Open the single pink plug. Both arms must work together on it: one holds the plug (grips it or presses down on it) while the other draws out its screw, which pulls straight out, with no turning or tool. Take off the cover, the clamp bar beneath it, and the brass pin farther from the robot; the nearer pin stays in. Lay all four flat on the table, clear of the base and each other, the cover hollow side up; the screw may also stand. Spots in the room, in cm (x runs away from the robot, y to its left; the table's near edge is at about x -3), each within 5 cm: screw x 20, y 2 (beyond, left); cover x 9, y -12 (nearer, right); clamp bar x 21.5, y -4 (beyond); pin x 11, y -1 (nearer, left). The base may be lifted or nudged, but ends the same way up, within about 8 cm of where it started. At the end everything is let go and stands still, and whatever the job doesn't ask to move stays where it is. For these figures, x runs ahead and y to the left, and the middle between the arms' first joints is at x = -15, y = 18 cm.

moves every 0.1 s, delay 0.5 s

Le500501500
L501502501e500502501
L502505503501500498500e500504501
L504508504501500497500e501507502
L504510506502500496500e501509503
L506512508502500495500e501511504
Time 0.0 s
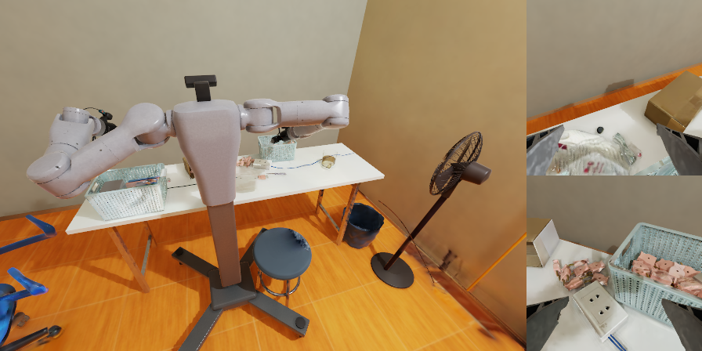C533 R520637558448558563578500563079e570559453 L330604500508555583599500490079e357583378

L508514509502500495500e502513505
L511514512503500494500e502515506
L514516514503500493500e502517508
L517517516503501493500e502519510
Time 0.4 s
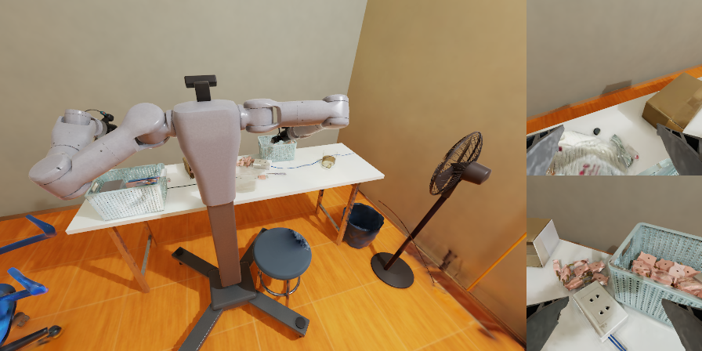C533 R520637558448558563578500563079e570559453 L331607502511554584599497489079e357586379

L521517519504502493500e501520512
L525517522504503492500e501520514
L529517524503503491500e501521517
L533515527504504492500e501521519
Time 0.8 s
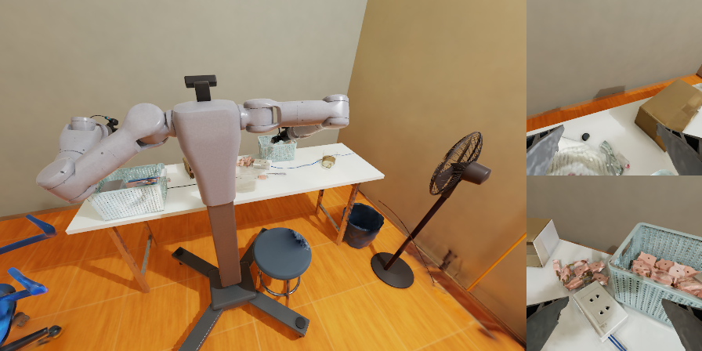C533 R520637558448558563578500563079e570559453 L336613506515550585599489489079e357591382

L539514529504505492500e501521521
L543513530504506492500e500520523
L548510531504507492500e500520526
L554508531504508492500e500519528
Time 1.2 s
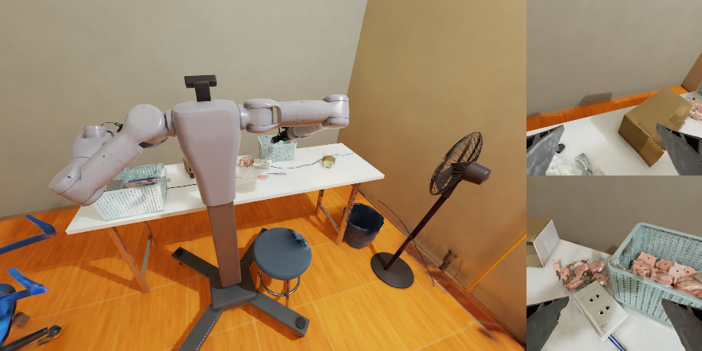C533 R520637558448558563578500563079e570559453 L347621516525543587596478484079e358600388

L558505531504509493500e500518530
L562503529503510494500e500516532
L565500528503511495500e500514534
L568498525504512496500e499511536
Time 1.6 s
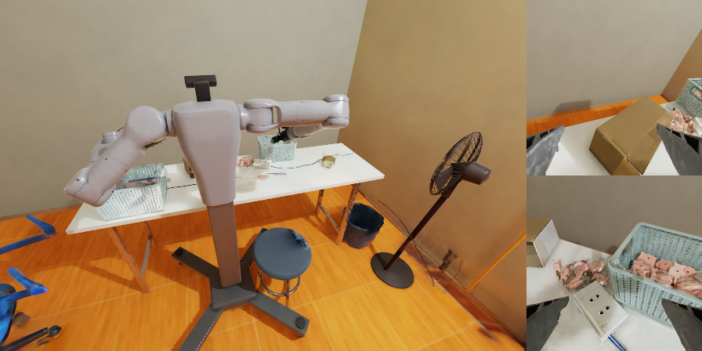C533 R520637558448558563578500563079e570559453 L365627529537535586591468474079e358608397

L570498521504512497500e499509536
L572498516503513498500e499506537
L572497511503513500500e499504538
L570498507503513501500e499501538
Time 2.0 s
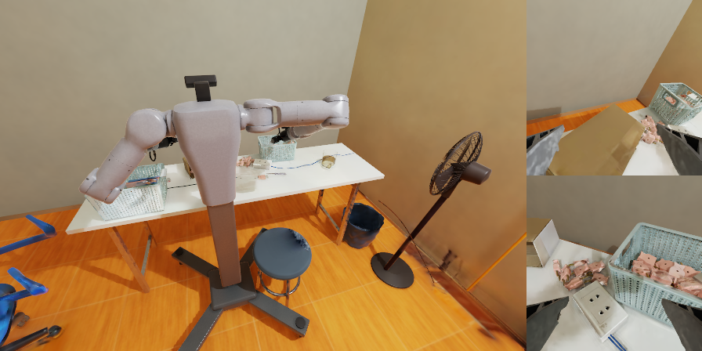C533 R520637558448558563578500563079e570559453 L387628539549528582585463462079e358613408

L569500502503514502500e499498538
L566502498502514504500e499496538
L561504494502514505500e499493537
L556507490503513506500e499491536
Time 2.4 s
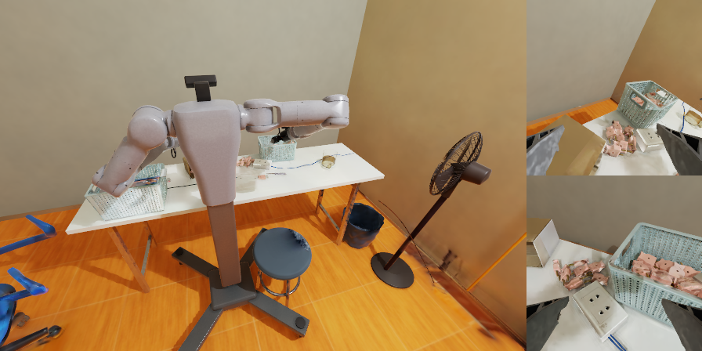C533 R520637558448558563578500563079e570559453 L416628546564523574576463446079e357616423

L550512487503512508500e499489533
L545515485502512509500e500487533
L538517484502511509500e500485531
L531519484503511509500e499484529
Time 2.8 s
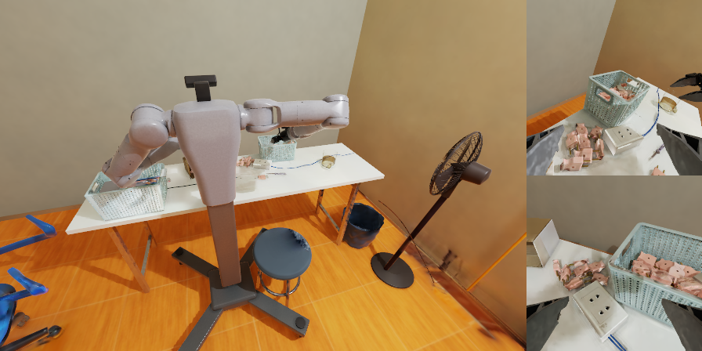C533 R520637558448558563578500563079e570559453 L443629546576525560565468431079e357615438

L525522484502510510500e500483527
L518523485502508511500e500483525
L513523485503508510500e500483522
L508524487503508510500e500483520
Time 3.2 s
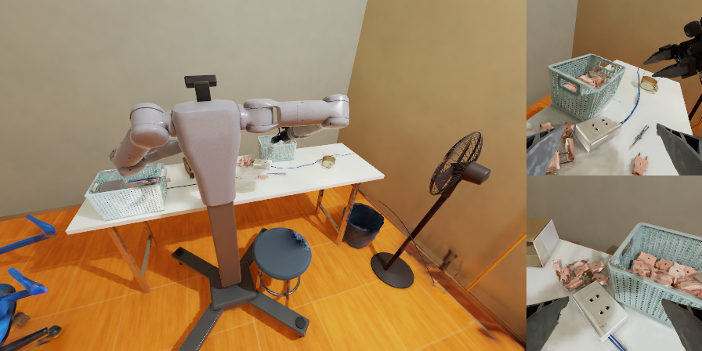C533 R520637558448558563578500563079e570559453 L461635540581532548556477421079e356610450

L503524490502506510500e500483518
L499521492502505509500e500484515
L497520492502505508500e500485513
L495518495502504507500e500487511
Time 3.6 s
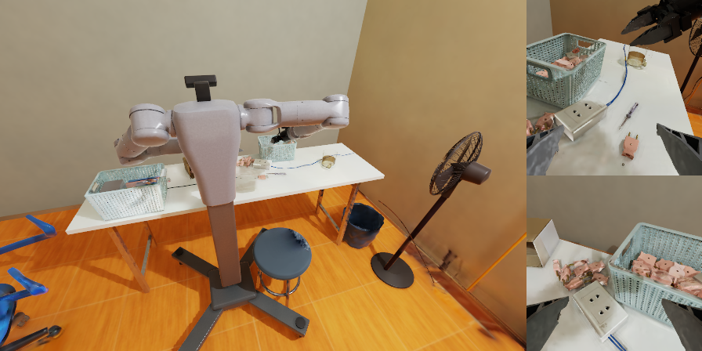C533 R520637558448558563578500563079e570559453 L469644533582542539548487413079e356603460

L495515496502503507500e500489509
L495511498501502506500e500491507
L496508498501501504500e500494505
L497505499e500496502
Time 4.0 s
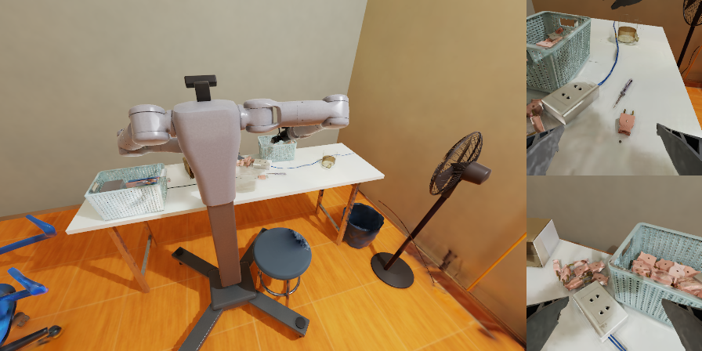C533 R520637558448558563578500563079e570559453 L469654529578552533542496409079e356597467

L499502499e500499501
hold
hold
hold
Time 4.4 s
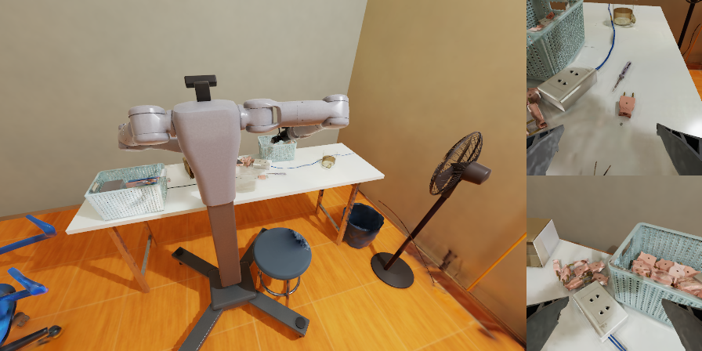C533 R520637558448558563578500563079e570559453 L468658528575557533540500408079e356594469

hold
R498503498498504501500 L503502500500501500500
R497507496495508502500 L505504500
R494510492492512503500 L505506500500502500500
R493512492491515503500 L505507500
R491512491491515503500 L505507501500502500500
R491512491491514503500 L506507500
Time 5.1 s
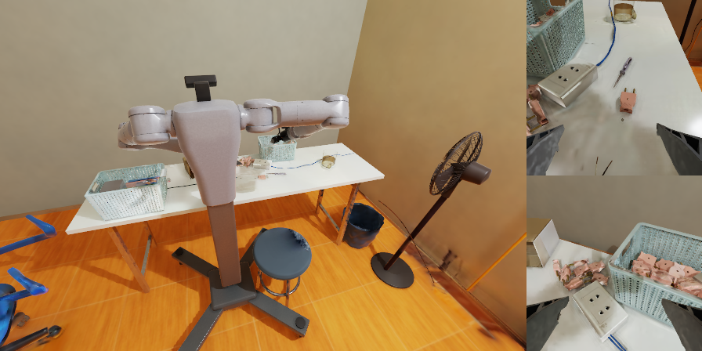C533 R520637558450558564579501561079e570559453 L468658528575557532539500408079e356593470

R491512491490514503500 L506508500499501500500
R490512491490514503500 L507509499499502500500
R489511492491514504500 L508509500
R489512491491514504500 L508509501500502501500
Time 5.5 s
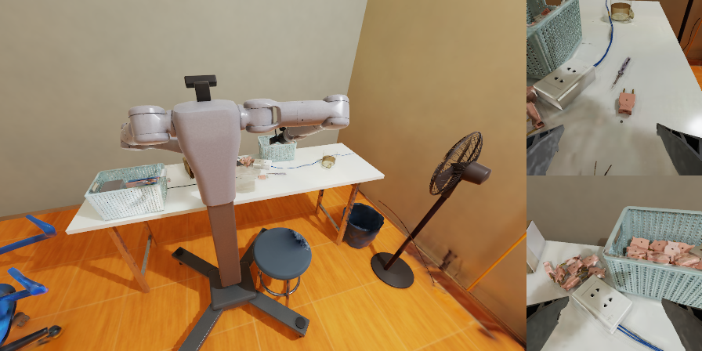C533 R518643555463565566591512539079e570559453 L470661529576557531537500407079e359594472

R489512492491515503500 L509510500500503500500
R488512492491515503500 L509510500
R488511492491514504500 L509512500500502500500
R489512492491514504500 L510511500500503500500
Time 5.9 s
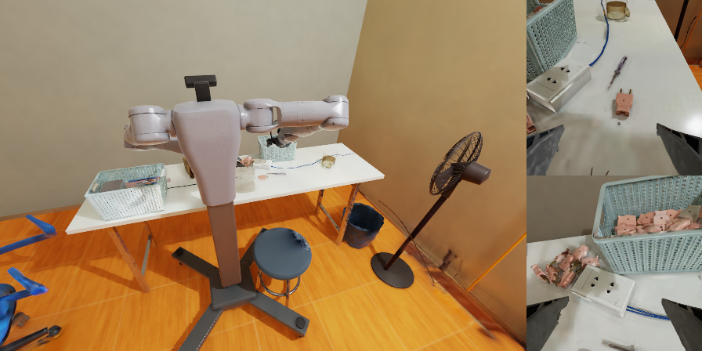C533 R517647552474573563596519518079e570560455 L472663529577557529535500406079e361595473

R490512493491514503500 L509511501499503501472
R488512493491514503500 L509511501499503501472
R489511493491514503500 L510511501500503500484
R489512492491514503500 L510511500
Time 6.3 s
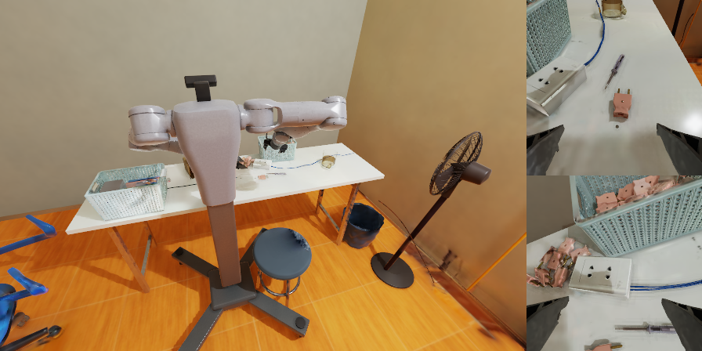C533 R514653548485580558597524492079e569562461 L476667529578557527532500405079e365597475

R490512493491514503500 L509512500500502500500
R491512493491514503500 L510511500500503500500
R492512494491514503500 L509511500500503501500
R492513494491514503500 L509511500
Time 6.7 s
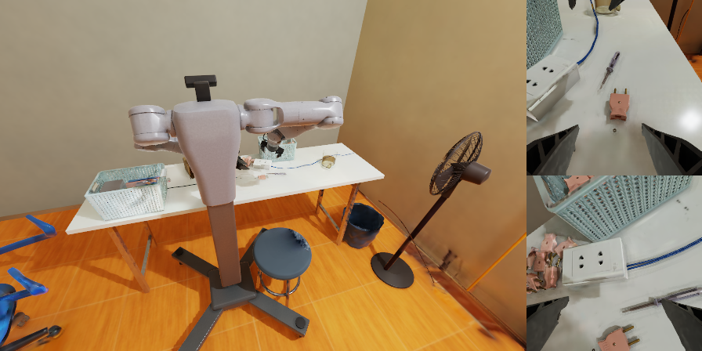C533 R511658545494587549591525466079e568564469 L480670530579557523528500404051e369599478

R492512494491515502500 L509510500499502500500
R492512493490515502500 L509510500499503500500
R491512494491514503500 L508509501
R493512495491514503500 L507509500500502500500
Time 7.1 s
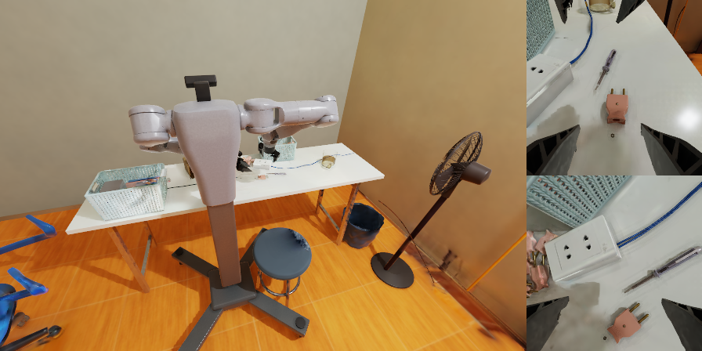C533 R508664541499594535577523441079e565566480 L484675530579557520525501403051e375601480

R493513494491515502500 L506508499
R493512495492514502500 L505507500500501500500
R494507497495508502500 L504505499
R497506498496507501500 L503504499500501501500
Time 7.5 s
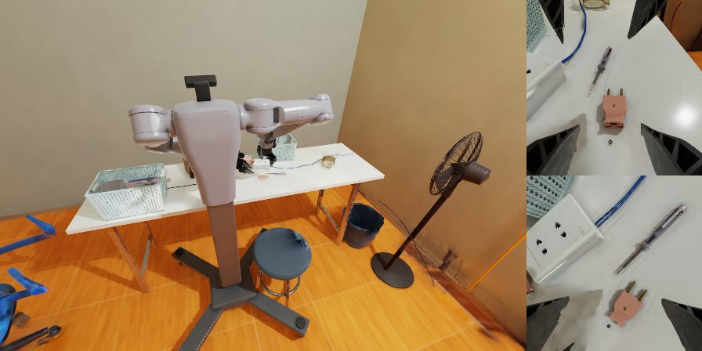C533 R505668538502597523563517424079e562567487 L487678531580557518522500402051e379602481

R497507497495508501500 L503504499
R497507496495507501500 L503504500500501500500
R498508493495507501500 L502504500
R499507493497504501500 L501503499
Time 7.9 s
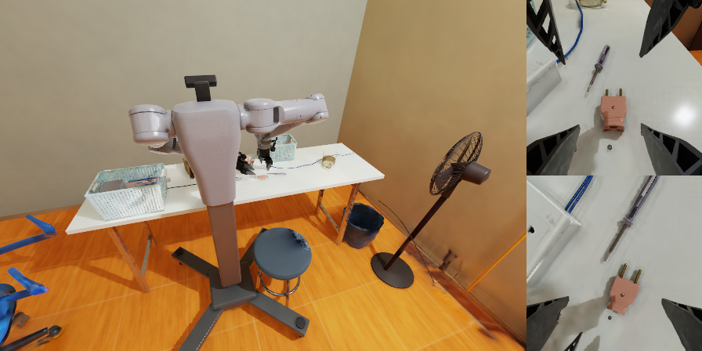C533 R503672535502599511548509413079e559569493 L489680531580557517520500402051e382603481

R499507494497504501500 L502503499
R499506495497505501500 L502503499499501500500
R499506495496505501500 L503504499
R499506494496505500500 L502504500500501500500
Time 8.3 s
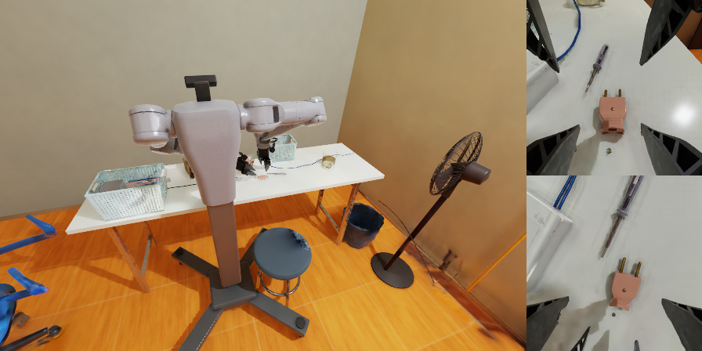C533 R501674535501600506538505408079e559572493 L490681531580557516519500402051e384604482

R499504496497503500500 L502503499
R499503497
hold
hold
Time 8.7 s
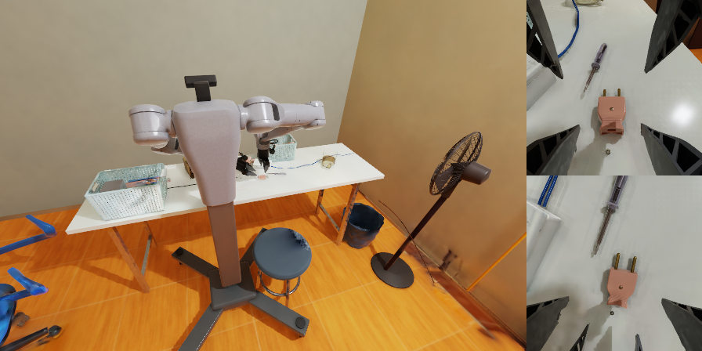C533 R501676534500600502532502405079e559576492 L491682531581557515519500402051e385604482

hold
hold
hold
hold
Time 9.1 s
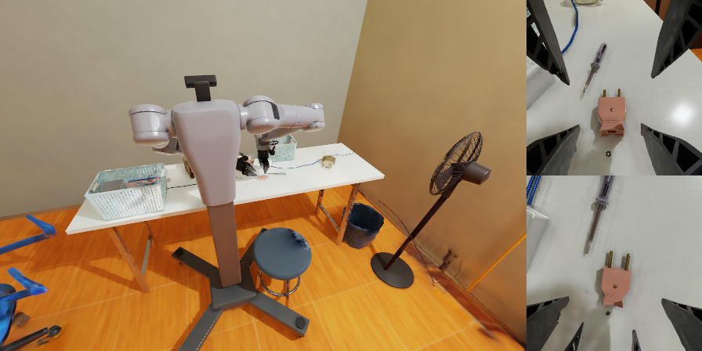C533 R501677533500600500530500405079e558578492 L491683531581557515518500402051e386604482

R499502500500500500460 L502503500500500500490
R499503500500500500460 L504507500500500500490
R499505499500500500460 L505510500500500500494
R500506499501500500467 L505510500
R500505499500500500479 L504507500
R500505499500500500492e500511495 L503506500
R500506499e500512494 L502505500
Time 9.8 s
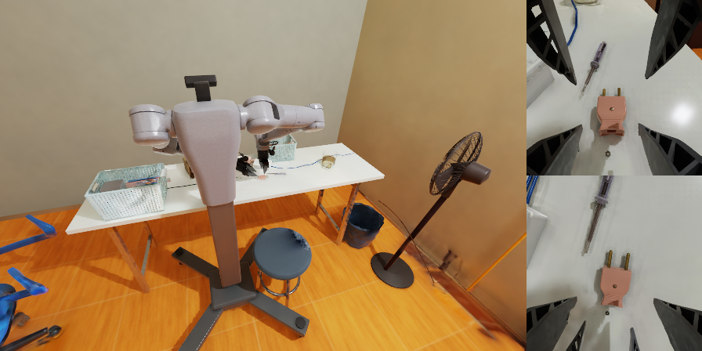C533 R500677533500600500530500405039e558578492 L492684531581557515518500402042e387605482

R500508495 L502505500
R501506496 L502504500
R500504500 L502504500
R500503501 L502503500
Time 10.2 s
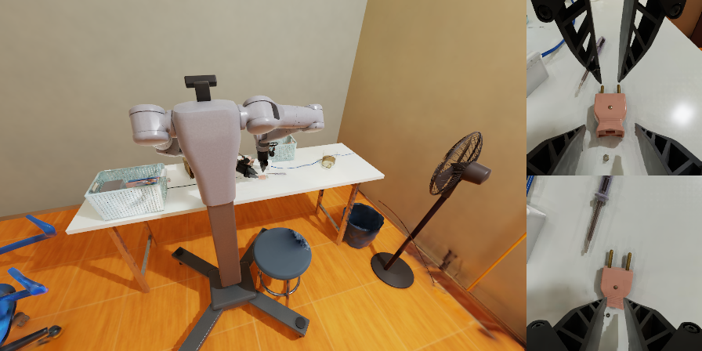C533 R500679534500600501530501405013e558579492 L494687531581557515518500402042e390607482

Re500509495 L502503500
Re500509494 L501504500
R500502496 L501503500
R501502497
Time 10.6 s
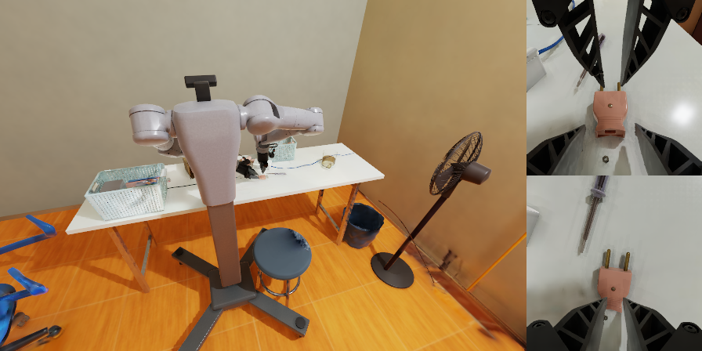C533 R500681532499600500530500405013e558583491 L494689531581557515518500402042e392608481

L500499500500500500477
L500500500500500500477
L500500500500500500488
L499500501500500500494
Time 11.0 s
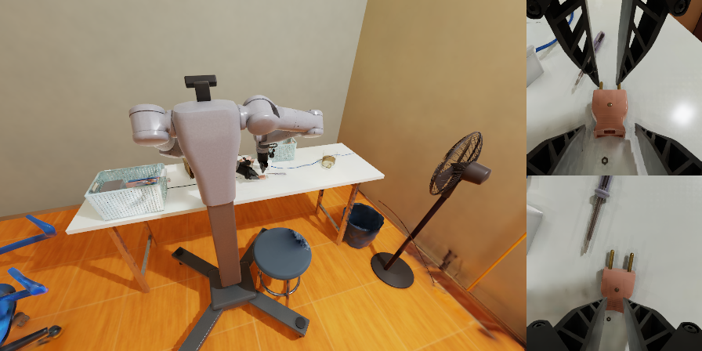C533 R500681532499600500530500405013e558584490 L495690531581557515518500402042e393608481

L499500501500500500494
L499500501500500501494
L500500501500500501504
hold
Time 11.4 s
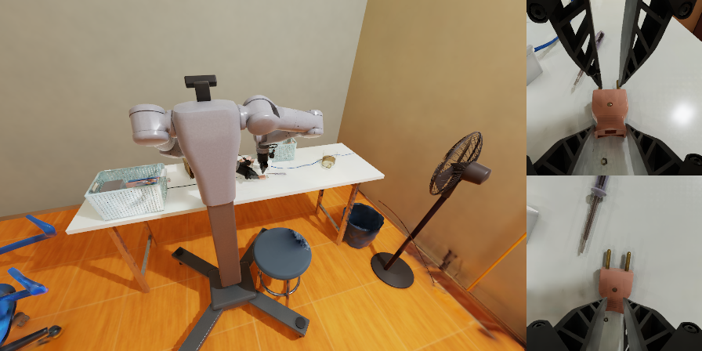C533 R500681532499600500530500405013e558584490 L495690531581557515518500402025e393608481

hold
hold
hold
hold
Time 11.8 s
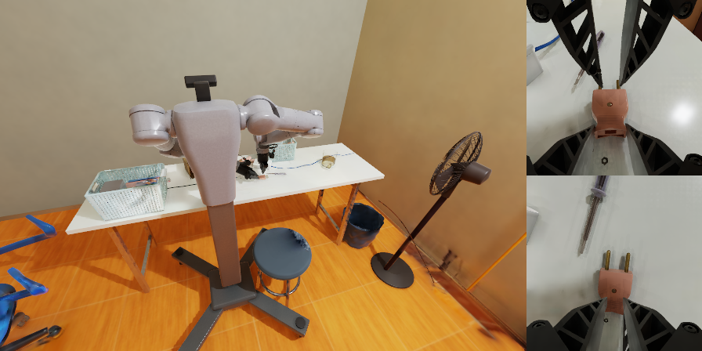C533 R500682532499600500530500405013e558584490 L495690531581557515518500402025e393608481

R500503501
R499507501
R499510501
R499510500
R499509500e497513496
R499507500e497514494
R499508496
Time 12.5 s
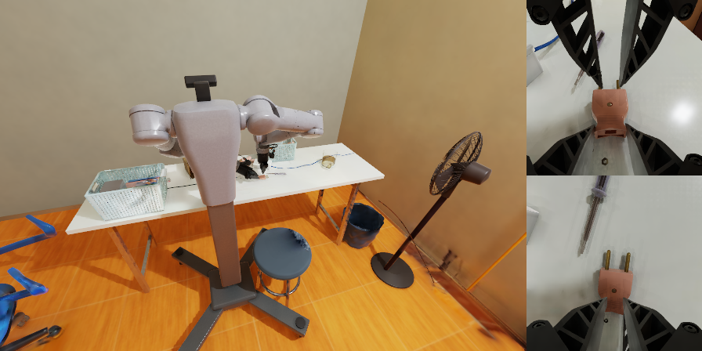C533 R500682533500600500530501405013e557585490 L495690531580558514518500402025e393608481

R500508497
R500506500
R499504501
R499504500e498510496
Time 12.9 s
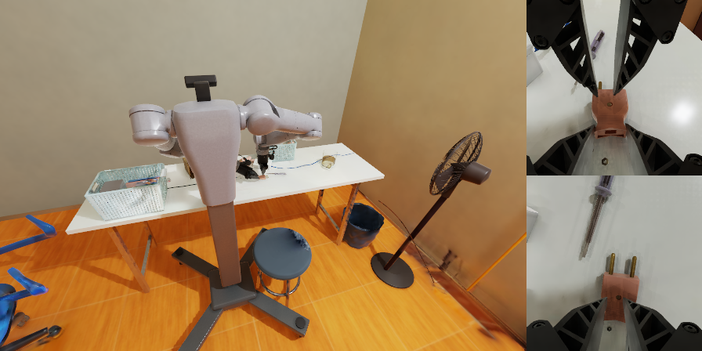C533 R500685533500600501530501405013e557588489 L495690531580558514518500402025e393608481

R499503500e498509496
R499503497
R500502498
R500502499
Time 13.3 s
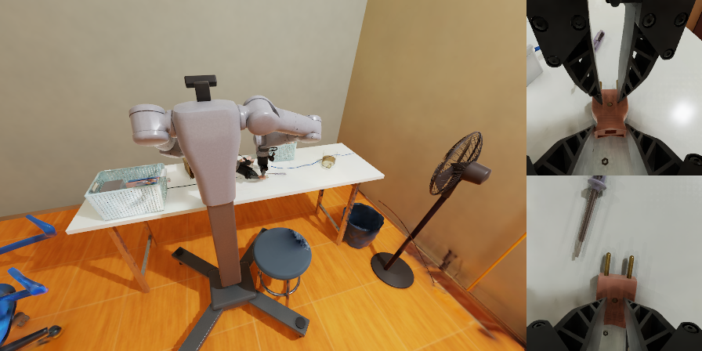C533 R500687533500600501530501405013e556590488 L495690531580558514518500402025e393608481

R500502499
hold
hold
hold
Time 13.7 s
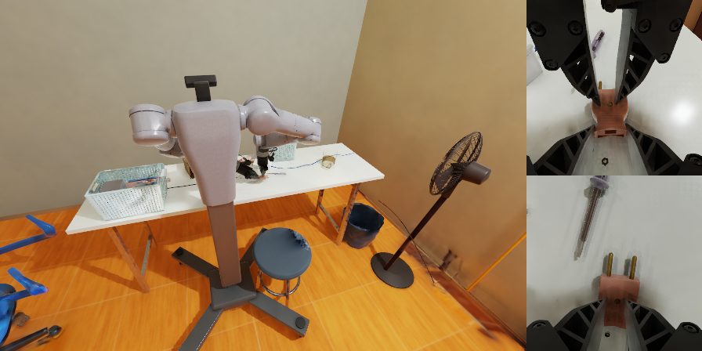C533 R500687533500600501530501405013e556592487 L495690531580558514518500402025e393608481

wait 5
R500501499499500500494
R500501499499500500494
hold
hold
hold
hold
R500497500
R500493500
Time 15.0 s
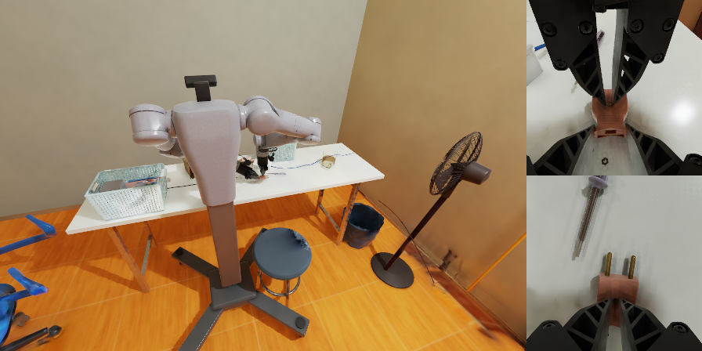C533 R500687533500600500530500405004e556591487 L495690531580558514518500402025e393608481

R500487500
R500483502
R500488502e502499497
R500495502e500503497
hold
R498500499
R498499501
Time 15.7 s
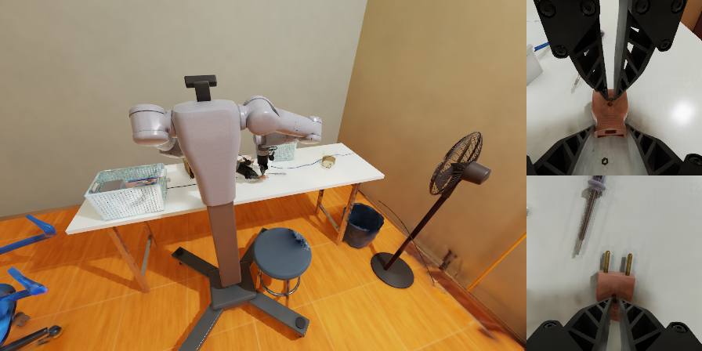C533 R500684532500600499530499405004e557591487 L495690531580558514518500402025e393608481

R498499501
hold
hold
hold
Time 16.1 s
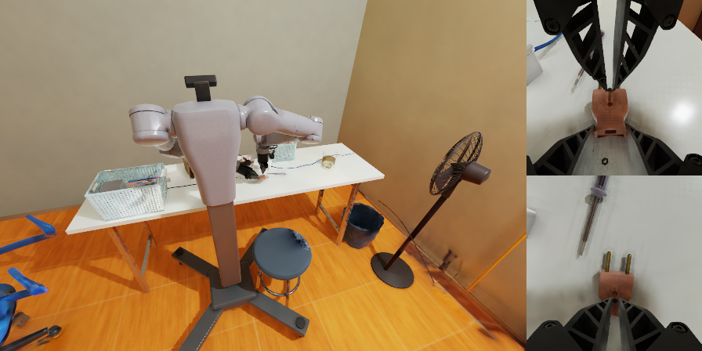C533 R500683532500600499530499405004e557590486 L495690531580558514518500402025e393608481

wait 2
R502495502 L500500499500500500520
R505491503 L500500499500500500520
R507489506 L500500499500500500513
R507489507
R504492509 L503499500
